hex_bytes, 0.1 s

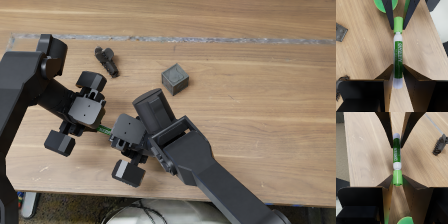R -98 670 260, -59 73 35, 37 -14 92, 13. L -174 668 294, 38 93 -2, -38 14 -91, 14. Camera 758, -1 90 44, 100 1 0

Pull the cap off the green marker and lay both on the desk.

7EF8087E2800800800FFF7FC8097F07FF7FA7E9FFF
